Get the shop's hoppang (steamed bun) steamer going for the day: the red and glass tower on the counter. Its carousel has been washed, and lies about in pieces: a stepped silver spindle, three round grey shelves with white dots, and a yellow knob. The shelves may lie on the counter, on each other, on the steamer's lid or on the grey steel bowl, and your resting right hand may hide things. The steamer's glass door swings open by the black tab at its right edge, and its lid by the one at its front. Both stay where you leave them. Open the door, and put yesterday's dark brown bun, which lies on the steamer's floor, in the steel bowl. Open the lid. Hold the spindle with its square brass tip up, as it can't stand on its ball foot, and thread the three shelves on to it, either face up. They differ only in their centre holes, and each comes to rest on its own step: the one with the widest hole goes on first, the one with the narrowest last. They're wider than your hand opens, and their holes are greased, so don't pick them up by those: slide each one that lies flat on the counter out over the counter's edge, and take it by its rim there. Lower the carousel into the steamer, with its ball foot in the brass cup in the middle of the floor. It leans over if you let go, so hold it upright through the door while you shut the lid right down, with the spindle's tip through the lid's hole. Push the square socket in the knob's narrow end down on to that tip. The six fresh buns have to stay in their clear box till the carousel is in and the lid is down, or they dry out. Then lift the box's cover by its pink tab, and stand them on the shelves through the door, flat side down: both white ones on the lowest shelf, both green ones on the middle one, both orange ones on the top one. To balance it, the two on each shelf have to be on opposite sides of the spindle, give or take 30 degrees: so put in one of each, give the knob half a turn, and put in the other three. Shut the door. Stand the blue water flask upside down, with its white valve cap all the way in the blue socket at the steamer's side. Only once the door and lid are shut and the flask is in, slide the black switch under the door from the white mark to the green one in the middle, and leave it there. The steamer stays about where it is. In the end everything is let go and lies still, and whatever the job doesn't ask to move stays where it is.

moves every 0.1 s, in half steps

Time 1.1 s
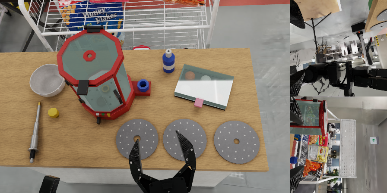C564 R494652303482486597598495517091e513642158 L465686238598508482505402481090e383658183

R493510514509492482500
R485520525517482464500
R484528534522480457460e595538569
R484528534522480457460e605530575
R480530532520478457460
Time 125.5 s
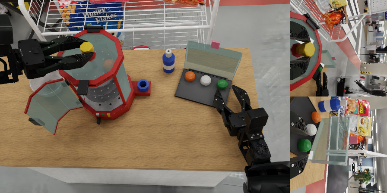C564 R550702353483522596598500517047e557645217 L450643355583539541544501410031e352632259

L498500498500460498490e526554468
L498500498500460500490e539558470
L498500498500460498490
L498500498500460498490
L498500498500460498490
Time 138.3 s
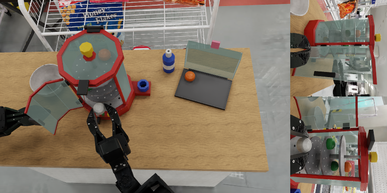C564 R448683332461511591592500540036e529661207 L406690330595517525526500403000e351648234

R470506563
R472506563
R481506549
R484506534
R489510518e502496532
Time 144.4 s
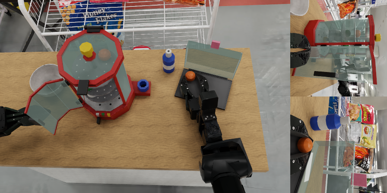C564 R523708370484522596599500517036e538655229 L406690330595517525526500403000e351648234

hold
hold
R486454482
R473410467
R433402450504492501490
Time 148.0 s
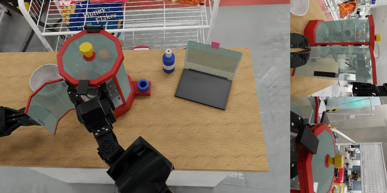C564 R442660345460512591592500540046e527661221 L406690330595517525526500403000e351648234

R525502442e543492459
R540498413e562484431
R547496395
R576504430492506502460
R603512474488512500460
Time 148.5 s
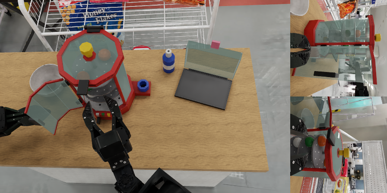C564 R456662327462515591593502538029e541656207 L406690330595517525526500403000e351648234

R615504524481516498462
R610504552475514497481
R606488573477514496494
R606490581476516494500e491506567
R602490584476518494500e481508581
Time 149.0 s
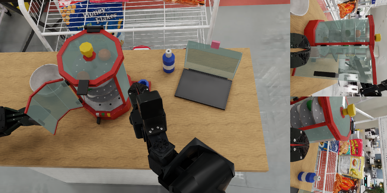C564 R479664338473536589596506527000e545654213 L406690330595517525526500403000e351648234

R602494584477518496500
R603496586477516496500
R604500585476516494500
R604500581478516494500
R603504578479516496500
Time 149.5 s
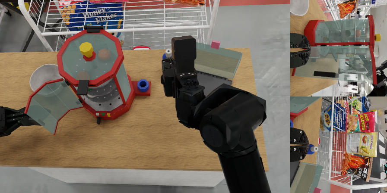C564 R504665359487556582599505512000e543650237 L406690330595517525526500403000e351648234

R605508575479516496500
R606510573479516496500
R607514569480516494500
R609518566482516493500
R596518554485514495500e519430553
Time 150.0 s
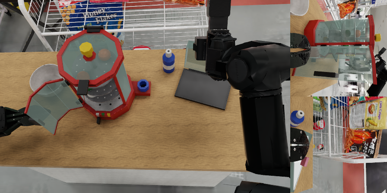C564 R530668377499569572600502499000e545635257 L406690330595517525526500403000e351648234

R587516546487514496500e515434546
R561512531491510498500
R543510520493506497500
R520506510
R511500504
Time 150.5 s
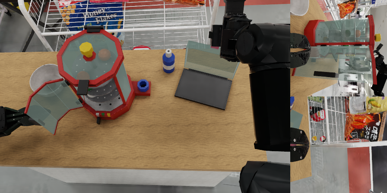C564 R544670384506574567600500492000e546625265 L406690330595517525526500403000e351648234

hold
hold
hold
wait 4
R505530513 L528500464500484500500
R510560529 L553500428500470500500
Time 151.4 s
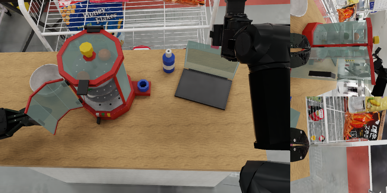C564 R545673387506574567600500491000e547625264 L409689328592517535535501406000e349649227

R495546483500500500500 L583510404496472499500
R475512438 L599508421498470498500
R463494405504498499500 L611500454500468498500
R458498390506498499500 L615500475498468498500
R455514385506496501500 L614496508500468498500
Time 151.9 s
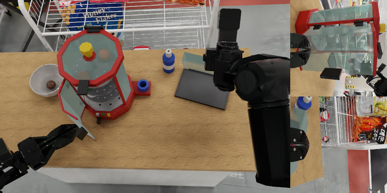C564 R540676371507572569600499491000e549637252 L431691317579518559560500420000e350651203

R457526386508498500500 L610494529500468498500e596552479
R461548394508500498500 L587494548500470498500e597548497
R460562402508498500500 L564488557502472498500
R465580415506498501500 L536494548502482500500
R473592424506498499500 L525496532502490498500
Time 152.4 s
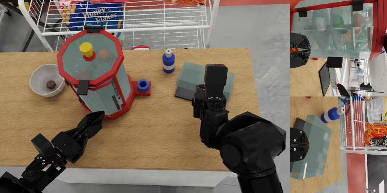C564 R531688347507566575600500491000e550650222 L450690327562517577578500438000e370661203

R479576447 L509502523500492500500
R483554467500498500500 L507500513
R491534487 L504500507e491498514
R491540484502500502500 Le484498513
R493530487
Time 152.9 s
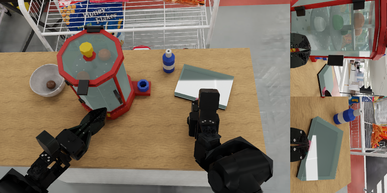C564 R528701340507563577600500492000e549651211 L451691330559517579580499440000e371661206

R496516491
R480488500504498499500 L496498503
R463462509510496500500 L496498503
R444464546525492501540
R442480577533490502540
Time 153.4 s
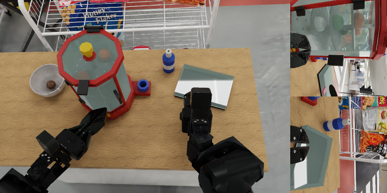C564 R523695345505554584600500494006e548652211 L451691330559518579580499440000e371661206

R434502578531490502540
R439502581533490500537
R443504572529490500525 Le489498508
R453506562524494499515 Le487496509
R470504545518496498506
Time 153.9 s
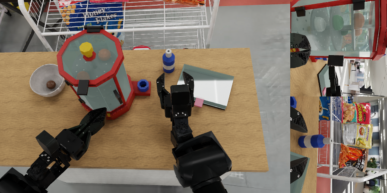C564 R508693364497528596600500503060e537658221 L451691330559518579580499440000e370661207

R477506529510496500500
R493504514
R495502505
hold
hold
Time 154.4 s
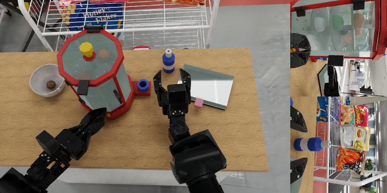C564 R505694368495524597600499505061e533658225 L451691330559518579580499440000e368660207

hold
R494512534 L480512471493504507500
R491524569 L462524442485510515500
R494522573 L445536448474516523500
R499520559 L439534471469520529500
R502514532500502500467 L451538510474518525500
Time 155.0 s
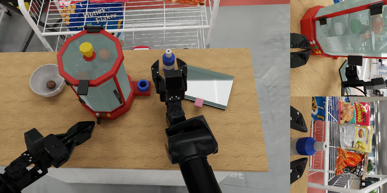C564 R504698382495524597600500505058e527657236 L439699322562543566573501431000e355654207

R502506510500502500467 L471550528478518521500
R502504498498500500474 L486550521482514514500
R500502498498500500487e513494504 L491534516489508508500
R501454485500500500487e538494484 L500522502493504504500
R501408473500500500487 L503510495
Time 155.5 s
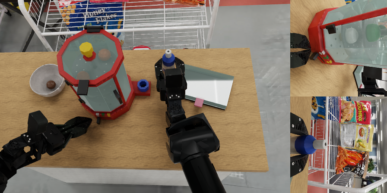C564 R504694380496526597600500504042e530656235 L435707327561555556567500426000e354653218

R497416433 L507504493
R500456396 L507504493
R501504371 L507504493
R502500375 L507504493
R502494377 L506504491
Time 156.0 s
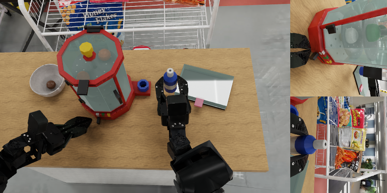C564 R505687354496524597600500504042e542655212 L435707327562556556567500426000e354653218

R504496375 L507504493
R504498375e523470389 L503504493
R504500377e518464393 L503504493
R505512391 L503504493
R506526407 L503504493
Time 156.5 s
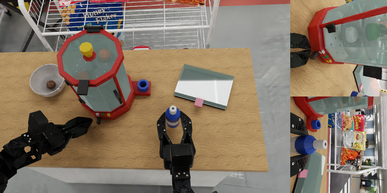C564 R506689324495524597600500505042e548648189 L436707327562556556567499426000e354653218

R504544440 L503504493
R503556465 L503502495
R503546485
R503534493
R500512502
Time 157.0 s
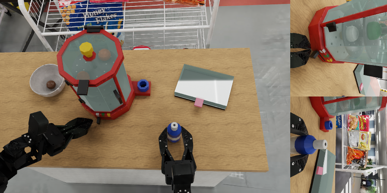C564 R506698318496524597600500505042e546647184 L436707326562556555567499426000e354653218

hold
hold
hold
R500500498500500500521
R500500498500500500521
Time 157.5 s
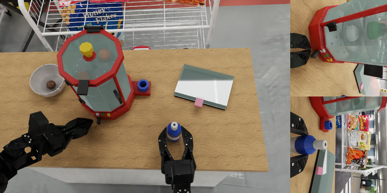C564 R506698318496524597600500505044e545648184 L436707326562556555567499426000e354653218

R500500498500500500518
R502500498500500500508
hold
hold
R503490463
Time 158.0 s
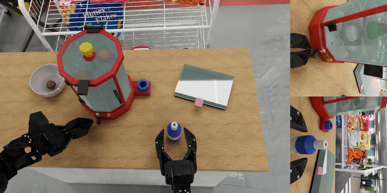C564 R506698316496524597600500505061e546647183 L436707326562556555567499426000e354653218

R504480426
R509478431503498483500
R513474455508494468500
R515476485510492457500
R515484501509494453500
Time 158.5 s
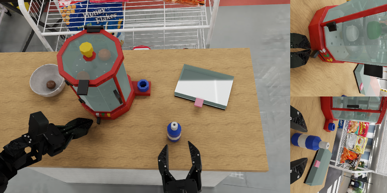C564 R509693305497519598597475508061e552638177 L436707326562556555567499426000e354653218

R512484508511494451500
R507486507509492451500
R505490503506490450500
R503490504506492450500e512494508
R500492502507492452500e505498505
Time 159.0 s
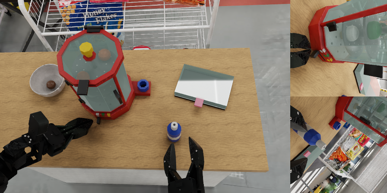C564 R511690306497514599577437511061e556636180 L436707326562556555567499426000e354653218

R500494500507492452500
R500498498504492450500
R497500495502492451500
R495502493502492451500
R494506491502492451500
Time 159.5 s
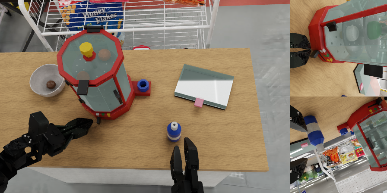C564 R511690305496511599536408512061e558636183 L436707326562556555567499426000e354653218

R494510489502492451500
R496510489502492451500
R498512490502492451500
R500510492504492450500
R501504496508492449500
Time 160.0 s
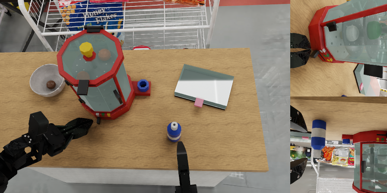C564 R510691303493510599490401509061e559638187 L436707326562556555567499426000e354653218

R502498500511492451500
R501490506513494451500
R500486510515496450500
R496486511517498452500e475526507
R494490511517500452500e471530506
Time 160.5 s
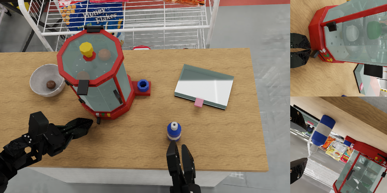C564 R509687304491500600448415495061e556642191 L436707326562556555567499426000e354653218

R498500509515502450500
R496504509515502450500
R496514503513500451500
R500520500511498451500
R508526498508498449500
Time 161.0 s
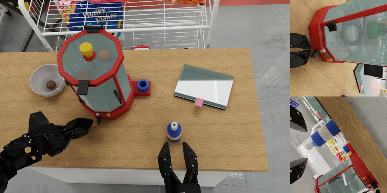C564 R507689305488493599419444486061e551647192 L436707326562556555567499426000e354653218

R510530498508496447500
R513538493506494448500
R517542493506494448500e493504495
R517540493503496455500e495502493
R521540492501498461500
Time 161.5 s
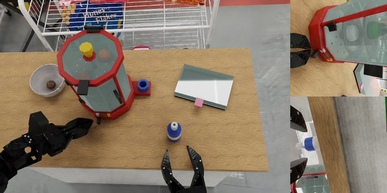C564 R508698303479494598403489478061e549648192 L436707326562556555567499426000e354653218

R515526493501496473500
R513518495500498482500
R508508498500500490500
R506504501
hold
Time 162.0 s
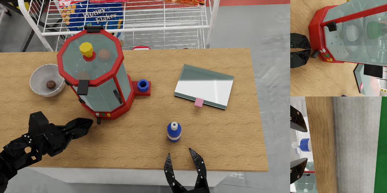C564 R509701302477497597403500477061e550648193 L436707326562556555567499426000e354653218

hold
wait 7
R491494538
R483492577
R477486582
R476492566
